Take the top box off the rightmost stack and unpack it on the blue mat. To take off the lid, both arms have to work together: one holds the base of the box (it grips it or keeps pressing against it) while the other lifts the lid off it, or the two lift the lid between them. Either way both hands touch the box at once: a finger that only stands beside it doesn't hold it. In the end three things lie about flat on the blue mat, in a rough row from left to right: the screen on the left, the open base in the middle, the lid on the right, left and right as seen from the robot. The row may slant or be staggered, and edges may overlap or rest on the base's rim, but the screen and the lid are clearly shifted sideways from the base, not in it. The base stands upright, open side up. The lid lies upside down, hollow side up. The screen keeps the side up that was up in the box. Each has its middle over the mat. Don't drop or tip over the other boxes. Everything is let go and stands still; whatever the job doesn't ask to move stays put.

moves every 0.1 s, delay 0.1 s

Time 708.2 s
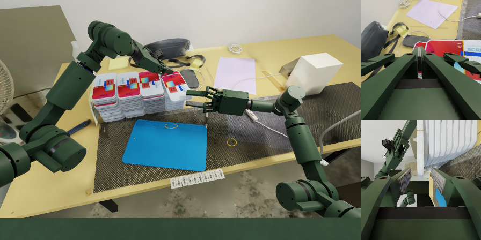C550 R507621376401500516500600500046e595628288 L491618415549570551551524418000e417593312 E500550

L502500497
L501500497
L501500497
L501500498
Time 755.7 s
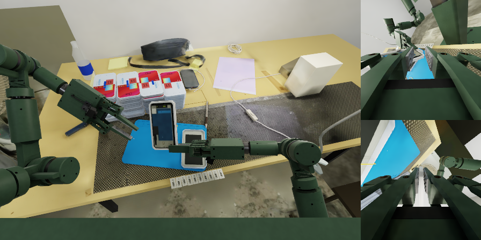C550 R493630325403519513478439424009e588644247 L465613328584540464446562443027e404617298 E500550

R502499503510499500500 L505493495493498493500
R502498503510499501500 L505493495492497493505
R503497503514498501500 L507490493490496490500
R502499502510499500500 L505493495493498493500
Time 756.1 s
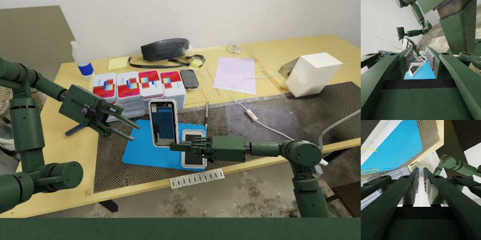C550 R494629326402515514480454413009e589645246 L468610325590524464457560433032e407621294 E500550

R502499503510499501500 L505493495493498493500
R502498503514499501500 L507490494490497491500
R502499503510499500500 L505493495492497493500
R502499502509499500500 L504494495493497494507
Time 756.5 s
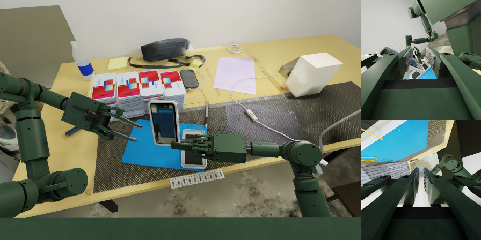C550 R495628328402512515482468407009e591645245 L470607323593511465466556425032e411625289 E500550

R502498502511499501500 L505492495493498493507
R502498502510499501500 L505492495493498493505
R502499502506499500500 L504495497495498495500e503507489
R501499501506499500500 L503496497495498495500e502507490
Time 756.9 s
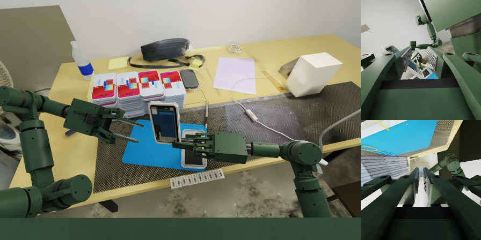C550 R496628329402510515483481403009e592645246 L472604321595499468473552419037e414629284 E500550

R501499502508500501500 L503496497495498495500
R502499502507500501500 L504495497495498495500
R502499501506499500500 L503495497495499496500
R501499501506499500500 L503496497495499496500
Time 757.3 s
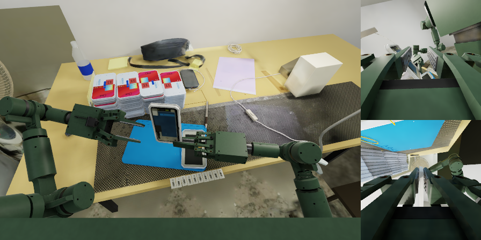C550 R496627329401507515484492402009e593645246 L473602320595490471479548415037e417631280 E500550

R500499501504500500500 L502497498497499497500
R501499501503500500500 L501497498498499498507
R501499501504499501500 L502497498497499497507
R501500501504499501500 L502497498497499497506
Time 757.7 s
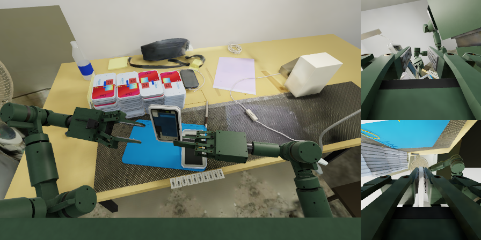C550 R497627330401505515485499401009e593645246 L474601319595485473482545412041e419632277 E500550

R501500501504500500500 L502497499497499498500
R501499501503500500500 L502497499497499498500
R500499501503500500500 L501497499498499497500
L501498499498500498500
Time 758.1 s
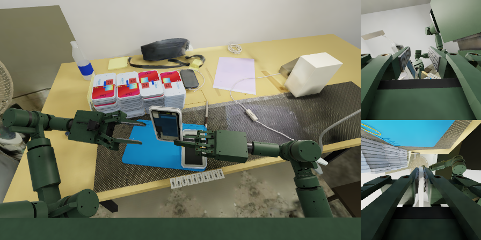C550 R497627330401505515485504401009e594645247 L475600318595480475485542410042e421633275 E500550

R501500500502500500500 L501498499498500498500
R501499500503499500500 L501497499
R501499501503499500500 L501498498498499498500
L501498499498499498500
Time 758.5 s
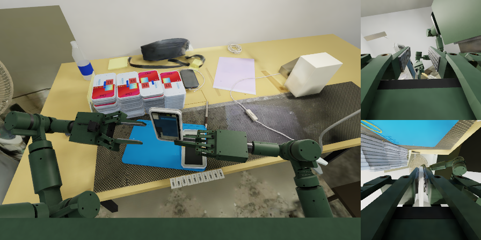C550 R497626330401504514486508401009e594645247 L475599318594477476487540409042e422633273 E500550

R501499501504500501500
R501499501507500501500
R501499501506500500500
R501499502506499500500 Le495503498
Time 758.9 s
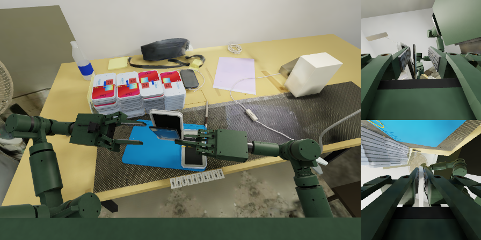C550 R497626331401502515486516402009e594645247 L475599318594476477487539409042e422634272 E500550

R501499502507499501500 Le494503498
R501499501505500501500
hold
hold
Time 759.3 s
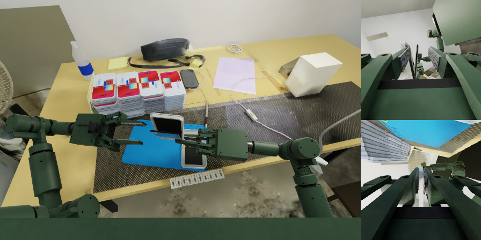C550 R498626331401500514486523404009e594645248 L475599318594476477487539409042e422634272 E500550

hold
hold
hold
L506500499
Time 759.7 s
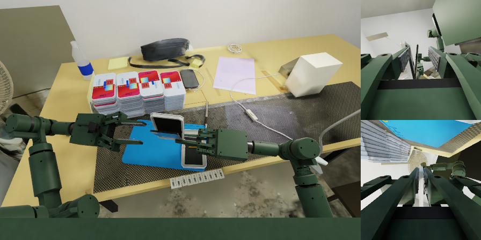C550 R498626331401500514486523404009e594645248 L475599318594476477487539409042e422634271 E500550

L512500498
L514499498
L514499498
L513500498
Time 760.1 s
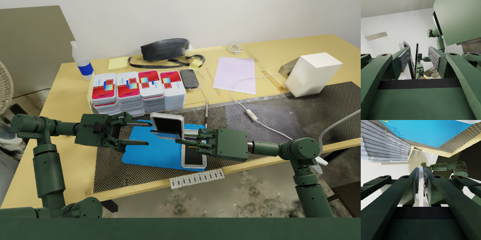C550 R498626331401500514486523404009e594645248 L480599317594476477487539409042e424634270 E500550

L513500498e500503493
L513500498e497504493
L511501497
L505499502500500500495
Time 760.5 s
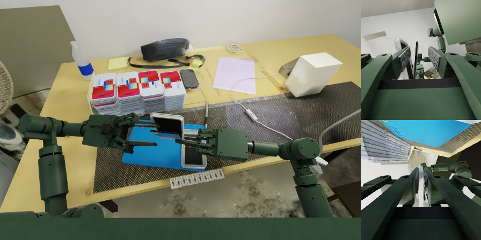C550 R498626331401500514486523404009e594645248 L486599316594476477487539409042e425635269 E500550

L500497506500500500495
L499497508500500500495
L499497508500500500489e489501506
L499498504500500500489e489503502
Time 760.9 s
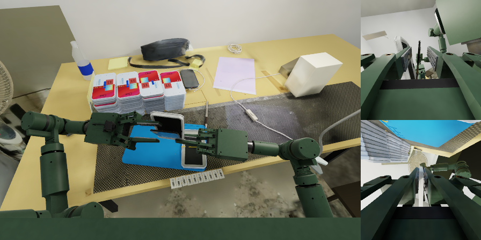C550 R498626332401500514486522403009e594645248 L486598319594476477487539409033e424634270 E500550

L500499503500500500489
L500498505500500500489
L500498504500500500495
L500499502500500500491
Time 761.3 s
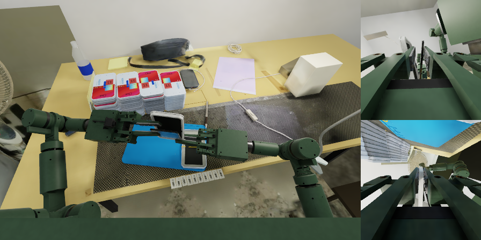C550 R498626331401500514486523404009e594645248 L486597321594476477487539409012e422635271 E500550

L500499502500500500493
L500493499500500500495
L500488496500500500495
L499487495
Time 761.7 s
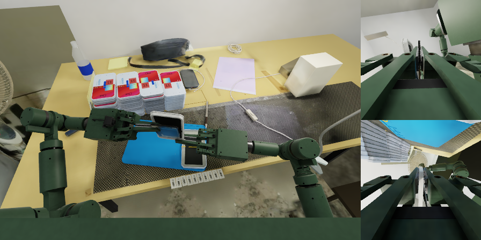C550 R498626331401500514486523404009e594645248 L486595320594476477487539409003e422634272 E500550

L499489495e496502499
L500494497e494502499
L500499499500500500505
hold
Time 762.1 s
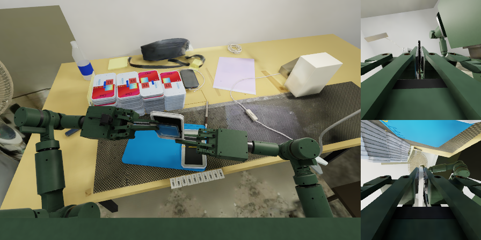C550 R498626331401500514486523404009e594645248 L486592319594476477487539409003e421635271 E500550

hold
L494501499
L489503497499500501500
L487503497
L487503497498499500500
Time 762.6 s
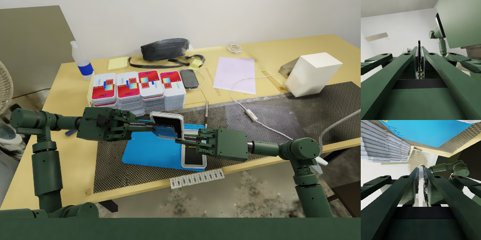C550 R498626331401500514486523404009e594645248 L482593318594476477487538408004e419636270 E500550

L487503496
L487503496498500500500
R499501499494501499500 L489505502492498502500
R498502498488501499500 L491507507487496503500
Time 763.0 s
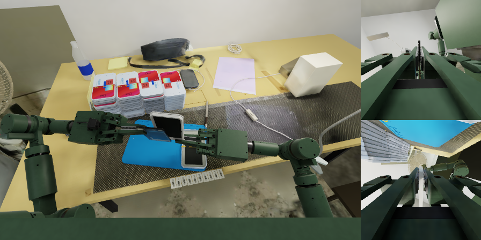C550 R498626331401502515486518403009e594645247 L477594317595476480489532406004e417637268 E500550

R498501498491501499500 L494506505490497502500
R498502498492502499500 L494506506490497501500
R498502497490502499500 L493507509487497502500
R498501497490501500500 L494508508488497502500
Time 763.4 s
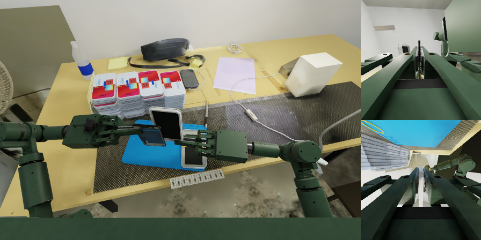C550 R497627330402505517484503401009e593645245 L474597321596476489493514401004e416639264 E500550

R497501498490501500500 L494508508489497502500
R497502497489502499500 L493508509488497502500
R498502497490502499500 L494507508489497502500
R498502497491502499500 L494507508488497502500
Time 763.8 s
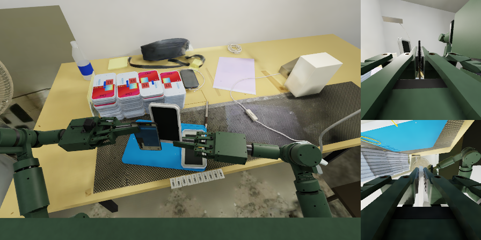C550 R496628329402509518481488403009e592645244 L471600324597478498497497400004e415640261 E500550

R497502498490502499500 L493507509487496503500
R497501498490501500500 L494507509489497503500
R498501497490501500500 L494507508489497502500
R498502497489502499500 L493508509487496502500
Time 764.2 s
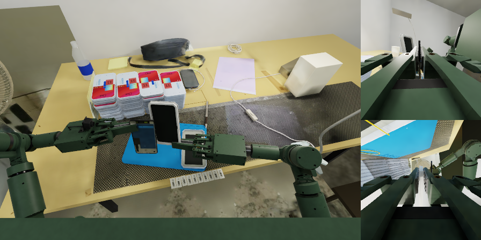C550 R495629328403512519479473406009e590645243 L468604328598482506502479402004e414641259 E500550

R498502498490502499500 L493508508488497502500
R497501498491502499500 L494507508489497502500
R497501497490502499500 L494508509488497502500
R498501497490501500500 L494507508488497502500
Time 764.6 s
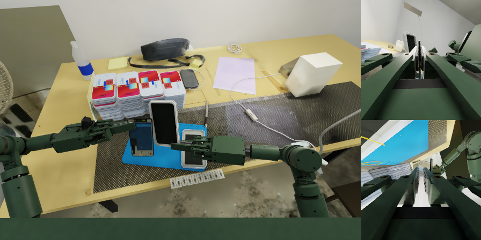C550 R494630327403517519475459412009e588645242 L466607332598487514508461408004e413642258 E500550

R498501498490501500500 L494507508488497502500
R498502498489502499500 L494509509488496502500
R497501497491502499500 L495508508489497502500
R497501497491501499500 L495508508489497502500e493502498
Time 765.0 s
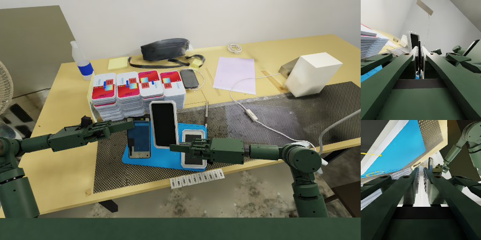C550 R493631326404521519473446420009e586644243 L463611335598493521514446417004e412642257 E500550

R498502498489501499500 L495509509488497502500e492502498
R498501499490502500500 L495509508489497502500
R498501498491502500500 L495508508490497502500
R498502497490502499500 L496509508490497502500
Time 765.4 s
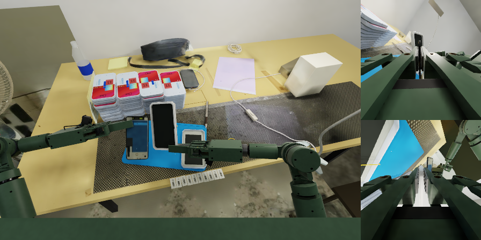C550 R492632325405524518470434431009e584644244 L461615339597500526519433428004e410643256 E500550

R497501497490502499500 L496510508490497502500
R497501497490501499500 L497510508490498502500
R498501498490501499500 L497510509490498502500
R498501499491502500500 L497509509490497502500
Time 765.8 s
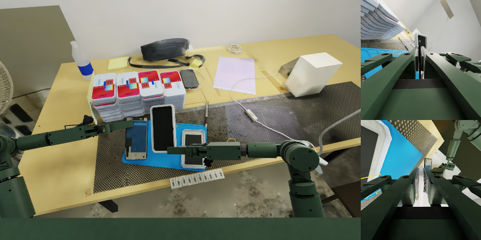C550 R491633324405529516468425443009e582643245 L460619343595507529524423440004e410642258 E500550

R498501498490502500500e491497501 L497510508490497502500
R497502497490502499500 L497510508490497502500
R497501498490502499500 L497510508490497502500
R498501498490501499500 L497510508490497502500
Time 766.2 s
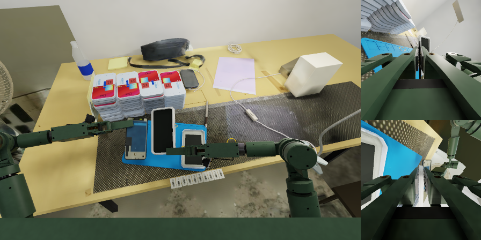C550 R490634323406532514465417456009e579642246 L458624346594515532529416454004e409642259 E500550

R498501498490501500500 L497510509489497501500
R498501498490502500500 L498510508490498501500
R497502498490502499500 L498510508490498502500
R497502497490502499500e504500507 L497510509490497502500
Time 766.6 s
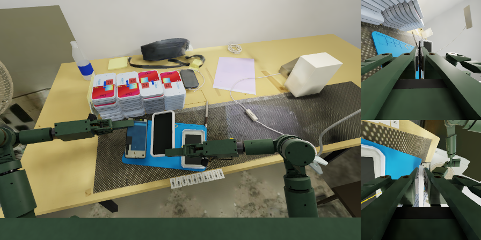C550 R490635322407535511464412471009e577641248 L457629350592522533532410469004e408641262 E500550

R498501497490501499500e506500507 L497510508490497502500
R499502498490501499500 L497510508490497502500
R498501499490502500500 L497510508490497502500
R497501498490502499500 L498510508490498502500
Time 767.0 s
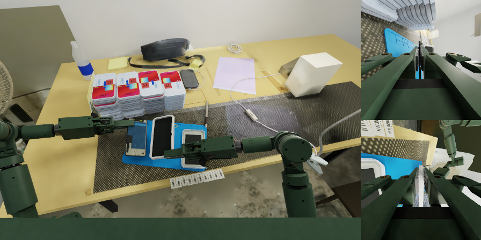C550 R489636321407537508462408486009e577641250 L456633353590530533536408485004e408640265 E500550

R497501497490502499500 L498510508490498502500
R498501497490502500500e504500506 L497510509490497502500
R498502498490501500500e506500508 L497510509490497502500
R499507499495500499500 L498510504494499501500
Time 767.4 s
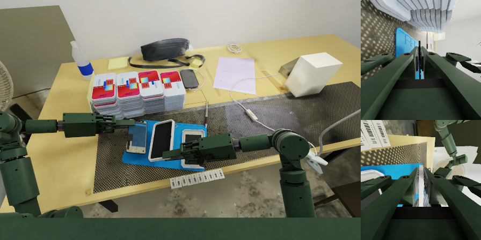C550 R488637320408539504461408502009e577640251 L455638357587537531539408501004e407639268 E500550

R500509500 L500510501
R500511500 L500510500
R500511500 L500511500
R500508500 L500509500
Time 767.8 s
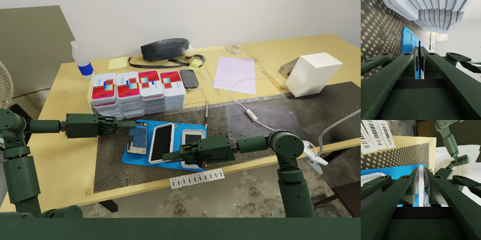C550 R488641320408539504461408502009e578641251 L455643357587538530539408502004e406639269 E500550

R500506500e508502498 L500506500
R498501500500500498514e506501504 L501501500500500502514
R497497500500500496512 L503496500500500504512
R496498500500500491517 L504497500500500509517
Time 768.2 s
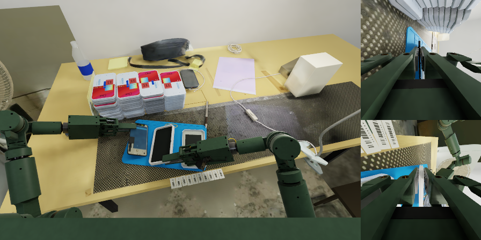C550 R487642320409542504458409503018e579640253 L455644357586541530542409502013e407639269 E500550

R497502500499500485510 L503500501499500514509
R500504501500500484507 L500502501499500516506
R504506501500500485500 L497503500500500516500
R508505500500500489500 L493502500500500511500
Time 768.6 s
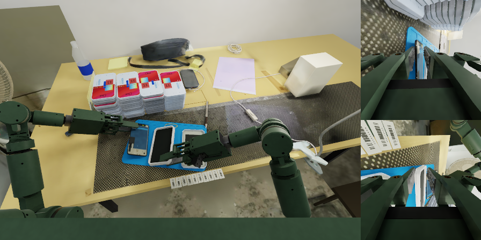C550 R487644320421561503439421504026e577638261 L455645357575560530562421503020e406637273 E500550

R511503500501500494500e508498512 L491500500500500506500
R513501500e512501507 L490499500
R514500500 L489499500e489500500
R508500500 L493500500e491501499
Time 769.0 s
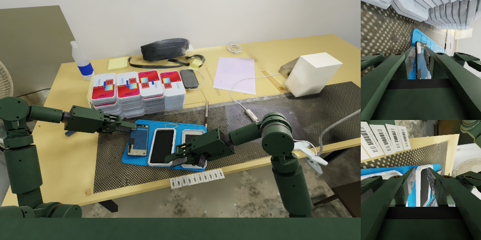C550 R493645320425565504435424504026e579637265 L451645357571563530566425503020e404636275 E500550

R504494500 L496495500
R504488500 L496488500
R504486500 L496486500
R504486500 L496486500
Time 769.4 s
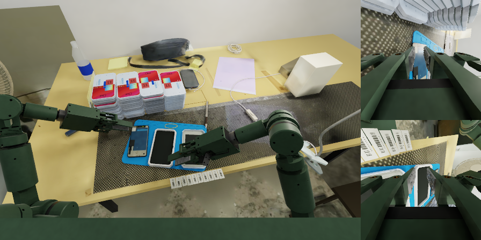C550 R495641319425566504434425504026e579636266 L449641357571563530566425503020e402635277 E500550

R503489500 L497489500
R503489500500500500530 L496489501500500500534
R504487500500500500530 L495487500500500500534
R504486501500500500522 L495486500500500500524
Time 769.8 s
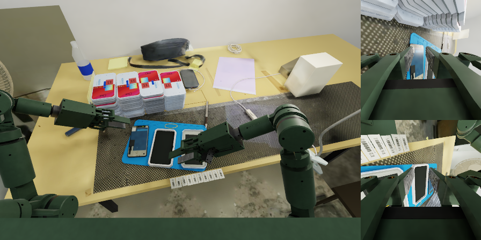C550 R496637319425566503434425504051e578635269 L447636357571564530566425503047e401633280 E500550

R504486500500500500505 L496486500500500500506
R503491500 L497491501
R503491500500500500529 L497491501500500500533
R504488500500500500529e504495511 L496488500500500500533
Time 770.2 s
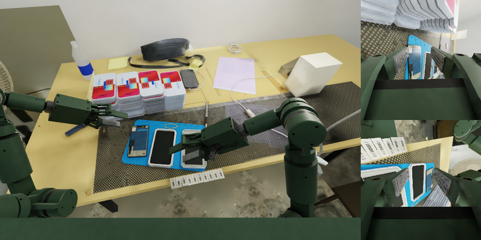C550 R498632319425566503434425504062e578633273 L446632357571564529566425503060e400631284 E500550

R504486501500499500523e505495512 L495486500500499500525
R505487501500500500506 L495486500500499500507
R503491500 L497491500
R501496500 L499497501
